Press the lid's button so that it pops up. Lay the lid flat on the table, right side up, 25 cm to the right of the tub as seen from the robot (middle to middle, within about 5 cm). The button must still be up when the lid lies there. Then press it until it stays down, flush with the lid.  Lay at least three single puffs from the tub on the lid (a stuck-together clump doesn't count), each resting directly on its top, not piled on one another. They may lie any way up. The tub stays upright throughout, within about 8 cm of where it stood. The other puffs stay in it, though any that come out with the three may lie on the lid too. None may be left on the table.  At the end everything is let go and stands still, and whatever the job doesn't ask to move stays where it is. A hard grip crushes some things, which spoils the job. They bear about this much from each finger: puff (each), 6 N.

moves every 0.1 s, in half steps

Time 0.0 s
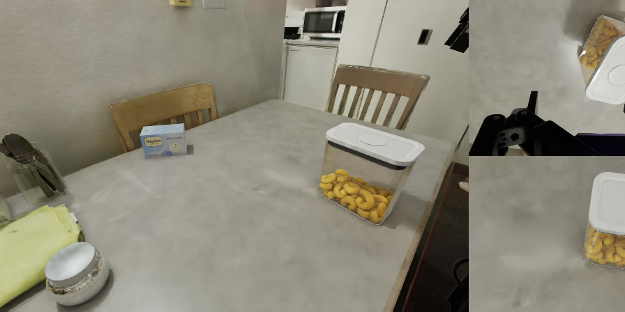C531 R600517368475596515445498417088e665425253

R490506496498516500460
R480512493494530500460
R470518489492542498460
R466522489492550498460
R464524491492552498460
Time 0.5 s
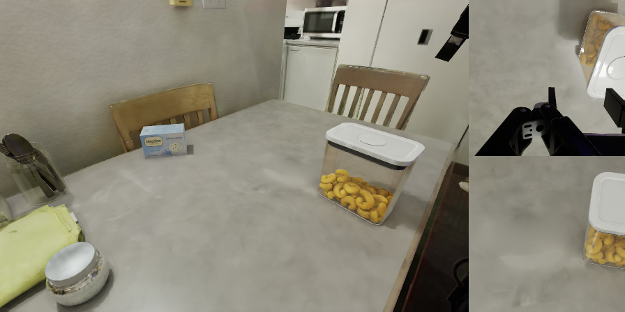C531 R597519366478597515432496427054e662425253

R466524493492554500460
R468522493492556500460
R468522493492556500465
R468522493492556500475
R468522493492554500485
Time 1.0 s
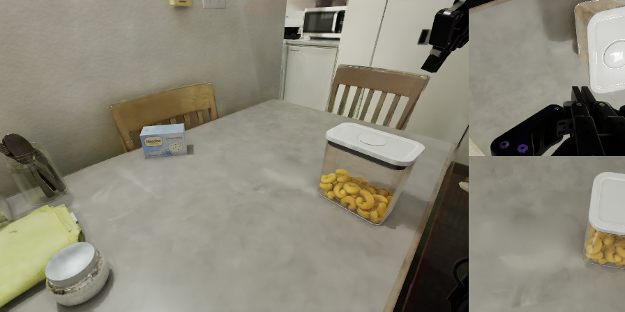C531 R590523364485598515412493453005e655423254

R468522493492554500495
R466520493492556500500
R466520495492556500500
R464518497492556500500
R462518499492554500500
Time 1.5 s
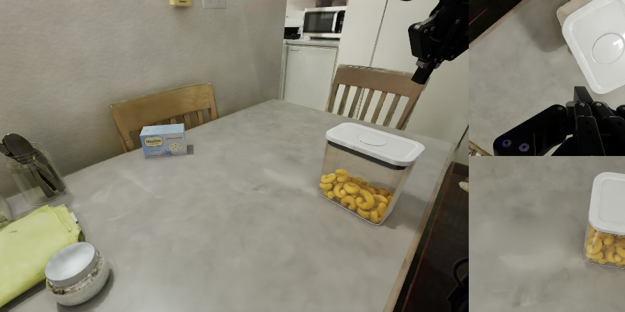C531 R584528360491599514401492487000e648421256

R462516499492554500500
R462516499490556500500
R462516497490556500500
R462518497488556498500
R462518495488554498500
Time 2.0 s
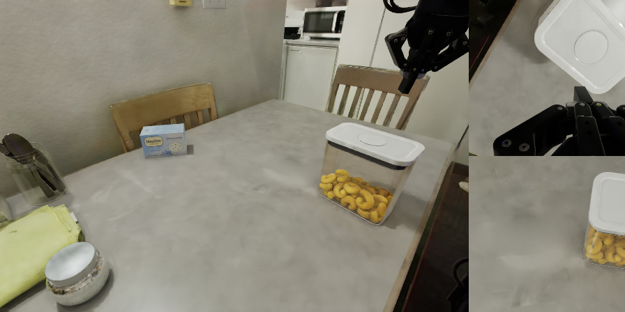C531 R577532358494599512402492520000e643420260

R464518493486554498500
R464516491486556498500
R464516489486556496500
R464514489486556496500
R466514489486552498500
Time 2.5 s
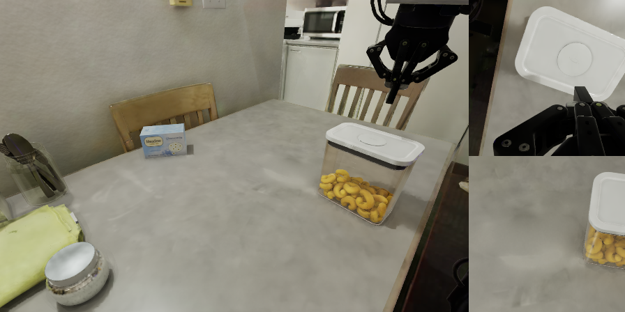C531 R571536356498600507414494551000e637420265

R470512491488546498500
R474510493488540498500
R482504497490528498500
R484502496492526498500
R484502494492526498500
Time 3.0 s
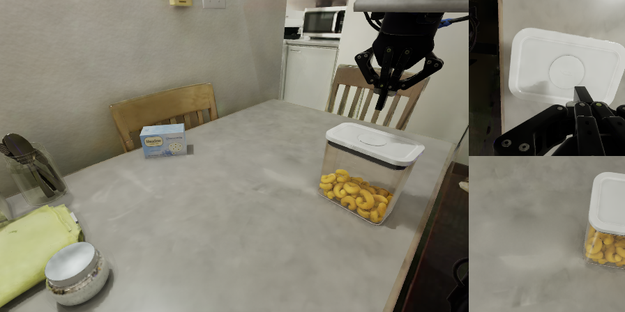C531 R567538355499600504426496567000e634420268

R484502492492528498500
R482504491490528498500
R484502492492522498500
R488500496492514498500
R494496498494510498500
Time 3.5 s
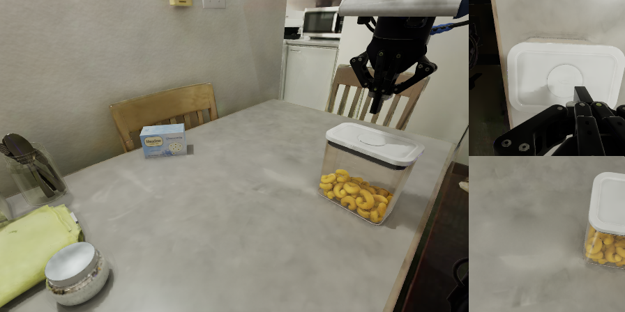C531 R565539354499600502433498575000e633420270

R496494498494508498500
R498494498494506498500
R496494496496504498500
R496494498
R498498498
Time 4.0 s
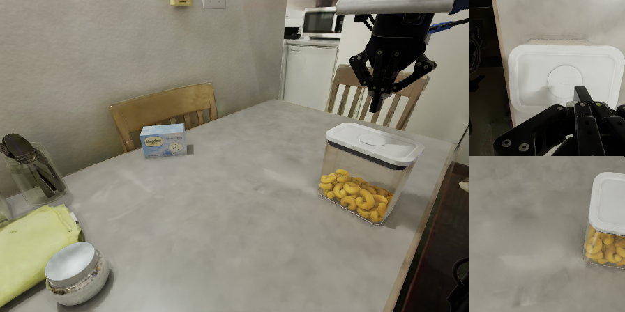C531 R564539354500600501435499576000e632420270

hold
hold
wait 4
R510528502
R518552501
R524566501
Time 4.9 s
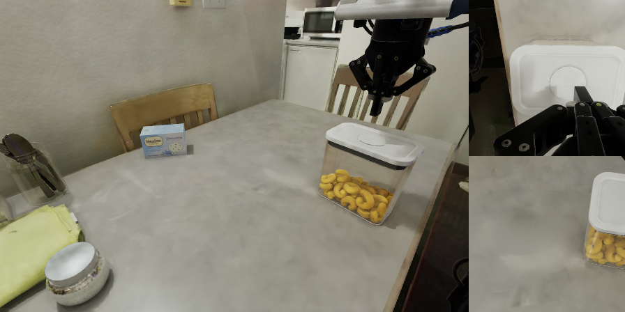C531 R565540354501600499436501577000e631420271

R520572503
R512568504
R508548506
R506538506
R504530506
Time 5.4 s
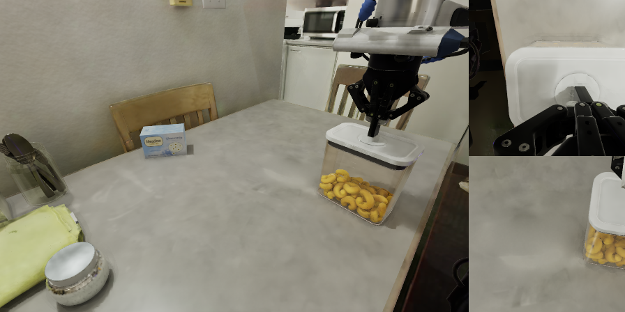C531 R567551353501600498437502577000e628421276

R506528506
R506526506
R506524506
R506524506
R508526504
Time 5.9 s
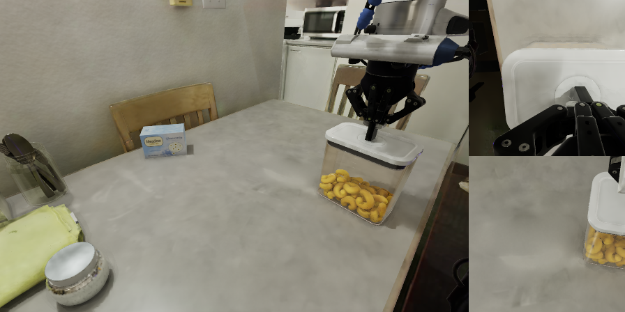C531 R566553354500600498437502578000e627421278

R508528504
R508530502
R508530502
R508530502
R508528502
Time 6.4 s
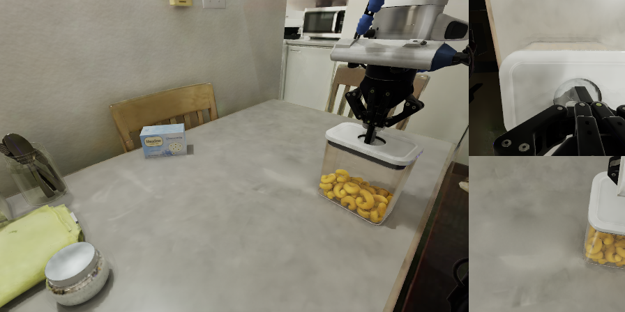C531 R566555354500600498437501578000e627422279

R508528502
R508530502
R508532502
R510532502
R510532502
R510532502
R510532502
R510532502
R510532502
R510532502
R510532502
R510532502
R510492502
R508452502
R510452502
R510456500
R512472498
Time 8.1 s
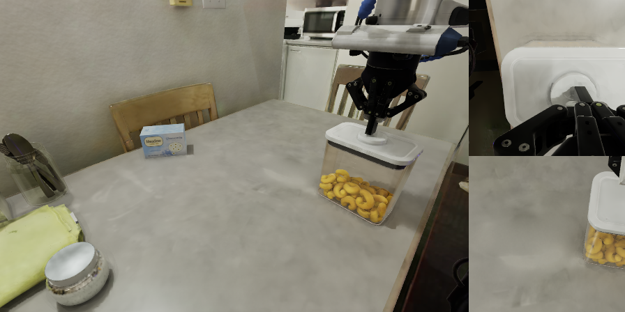C531 R566550354500600499437500578000e629421276

R512488496
R512494496
R512494496
R512494498
R510496498
R508496496
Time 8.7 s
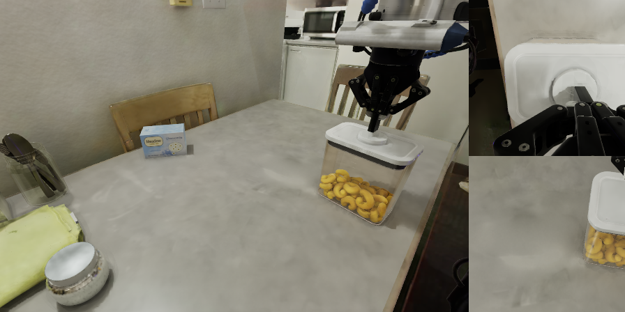C531 R567549354500600500436500577000e629421275

R504498496
hold
hold
hold
hold
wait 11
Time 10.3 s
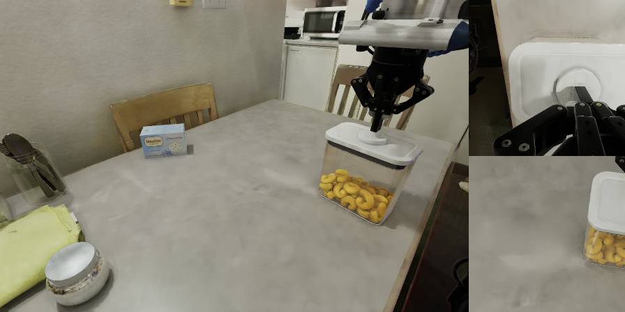C531 R568549354500600500435500576000e630421274

R498502502498502500540
R498502502498502500540
R498502502498502500540
R498502502498502500540
R498500502498502500540
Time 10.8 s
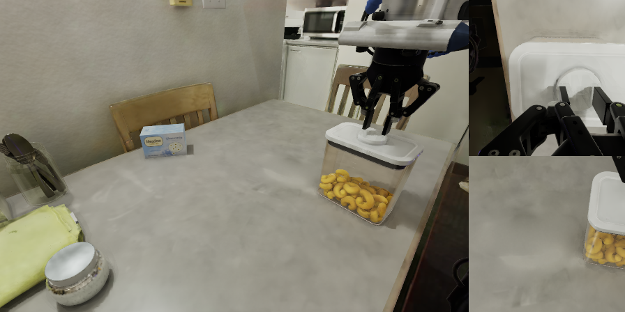C531 R568549354500600500435500576036e630421274

R498500502500502500533
R498500502500502500524
R498500500500502500514
R500498500500502500505
hold
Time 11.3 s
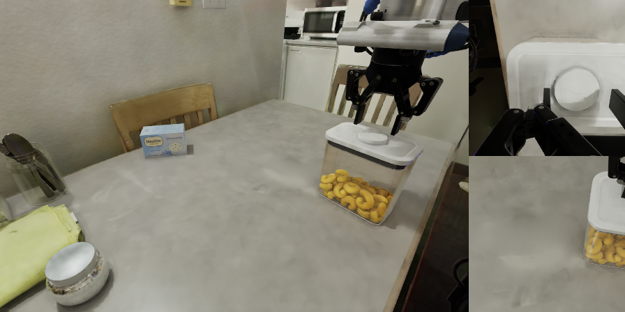C531 R567549354500600500436500577064e630421275

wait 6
R500502500
R500504502
R500510502
R500516502
R500522502
R500526504
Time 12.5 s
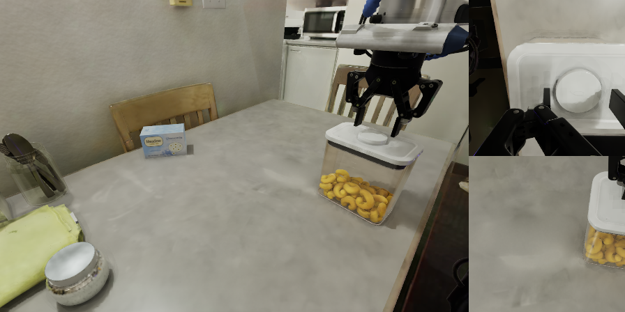C531 R568550354501600499436501577064e629421276

R500526506
R498522506
R498518508
R498512508
R498508508
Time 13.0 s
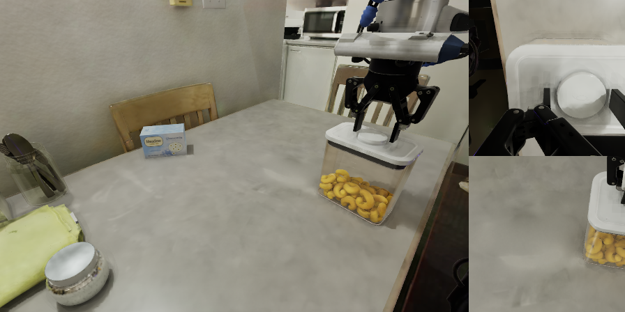C531 R568553354501600498436502577064e628421277

R498506506
R498506506
R498506504
R502506502
R502504500
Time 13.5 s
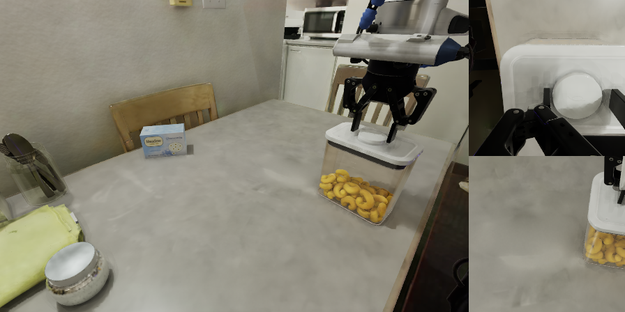C531 R567553355500600499436500577064e628421278

R504502500
hold
hold
hold
hold
hold
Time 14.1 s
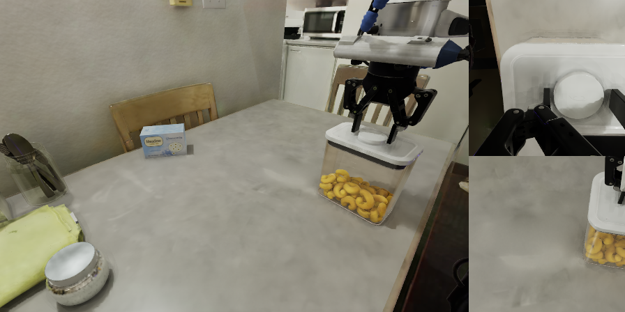C531 R567554355500600500436500577064e628421278

R500498498500500500466
R500498498500500500466
R500498498500500500470
R500498500500500500479
R500498500500500500481
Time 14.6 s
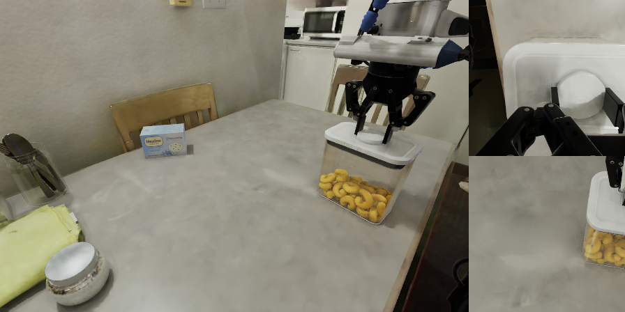C531 R567554355500600500436500577049e628421277

R500498500500500500481
R500498500500500500481
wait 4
R500486500
R500474500
R500448500
R500424500
R525410523
R549406547
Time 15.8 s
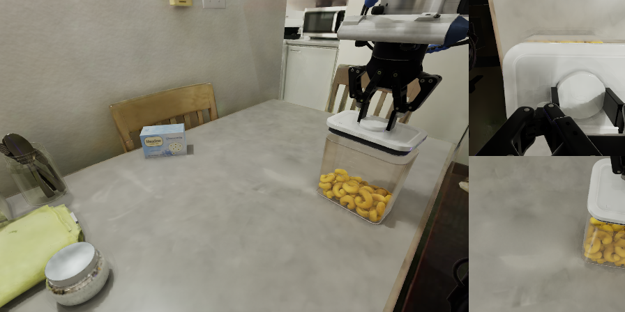C531 R568545356500600501437499578049e631421274

R568432564
R576458574
R574482572494496498490
R550494551494494498490
R546498553494494498490
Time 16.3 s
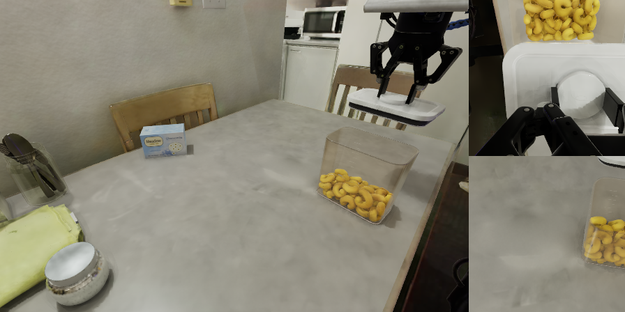C531 R582538368500600502439498579049e634420273

R546500559494492498490
R554500568494492498490
R544500557494494498490
R548504561494494498490
R550506563494494498490
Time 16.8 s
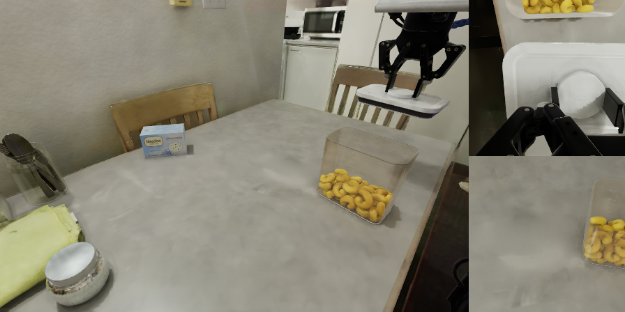C531 R591538377500600502438498579049e634421277

R556508572494494498490
R544506559494494500490
R546518561494494500490
R546528561494494500490
R550536569494494500490
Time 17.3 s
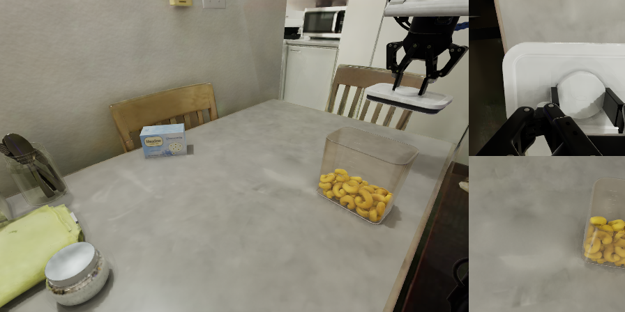C531 R600540386500600502438499579049e633422283

R536532559496494500490
R530546557496494500490
R524562555498494502490
R526576555498494502490
R519564545498494502490
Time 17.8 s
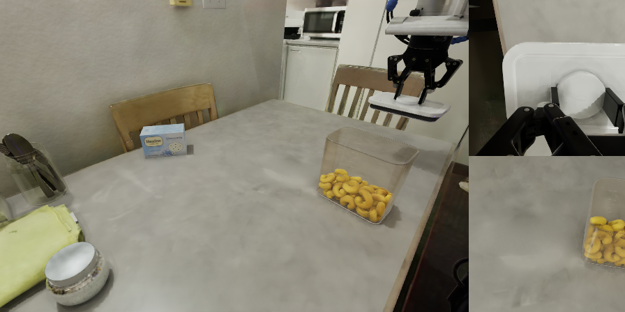C531 R609549394502600500438501578049e631425293

R513572540498496504490
R505580534498496504490
R503592530498496504490
R501574526498496504490
R499580522
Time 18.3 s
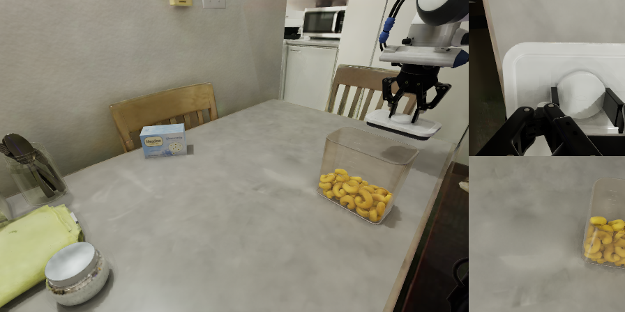C531 R612563397502600500437502578049e628429302

R497582520
R495584518
R496572516
R494566516
R494556516
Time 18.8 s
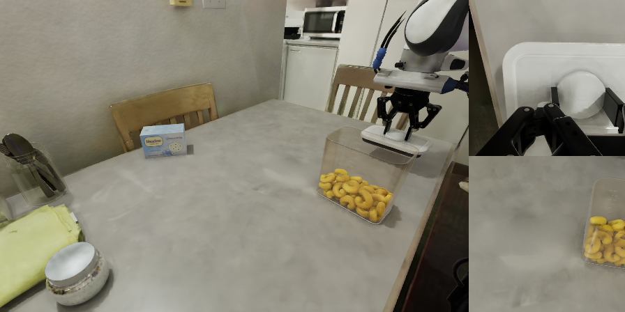C531 R612575397502600499437502578049e625433310

R492548516
R492544514
R490532514
R490528514
R490526514
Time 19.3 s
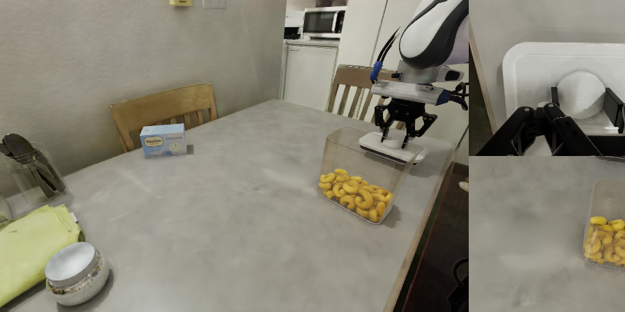C531 R612581397502600499437502578049e624436313

R490526512
R490526512
R490526512
R490528512
R492522512
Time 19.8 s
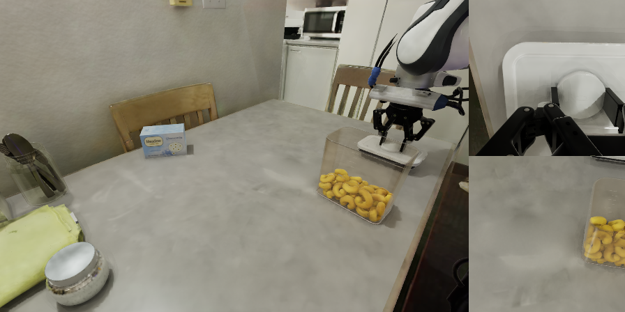C531 R612584398502600499437502578049e624437315

R492518512
R492514512
R492510512
R492510510
R494508508
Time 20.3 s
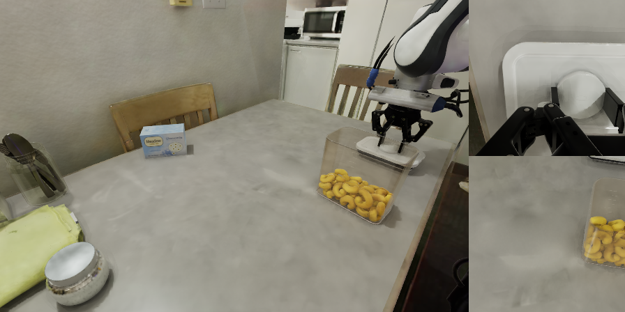C531 R612585398501600499437501577049e623438316

R496508506
R498504504
hold
hold
hold
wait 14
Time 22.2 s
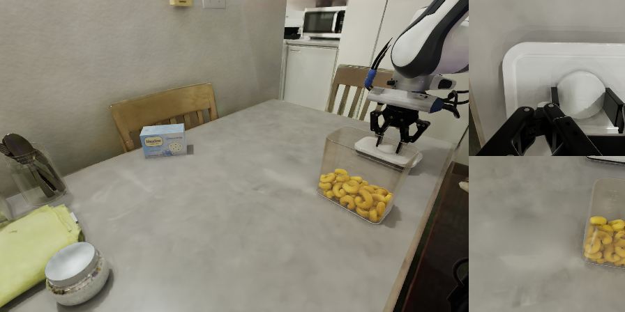C531 R611586399500600499436501577049e623439317

R500500496500500500514
R500498496500500500511
R500478496500500500511
R500458498
R500458498
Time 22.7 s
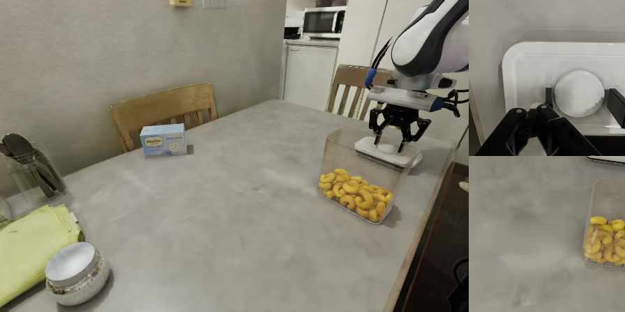C531 R611585400500600500436500577060e623439317

R500464494
R504474492
R506484490
R506490490
R506490490
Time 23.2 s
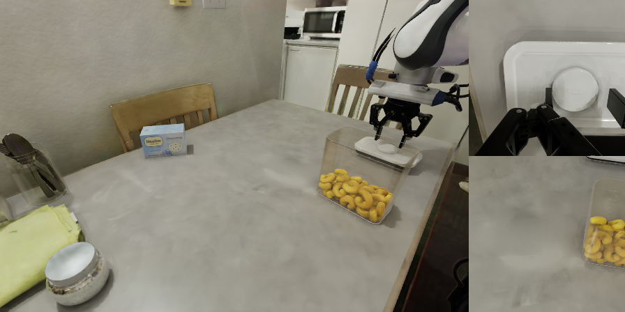C531 R611582400499600500436500577060e624437315

R506490494
R504492496
R504494498
hold
hold
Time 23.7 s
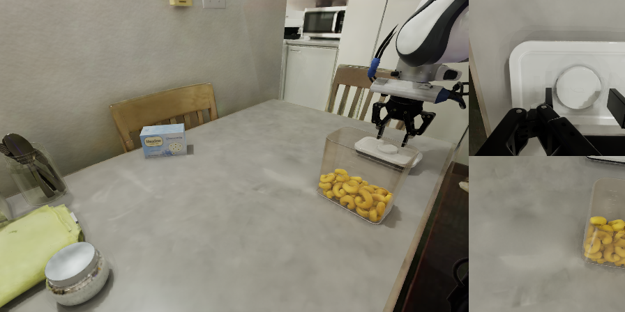C531 R611580399500600499436500577060e624436314

hold
hold
hold
hold
hold
R500502502500502500460
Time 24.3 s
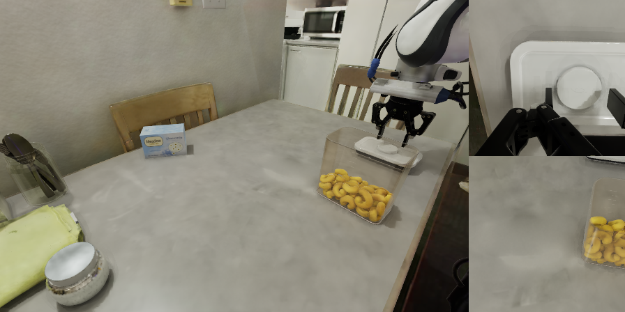C531 R611580399500600499436501577058e624436314

R498502502500500500460
R498502502500500500460
R498502502500500500460
R500502502500500500463
R500502502500500500473
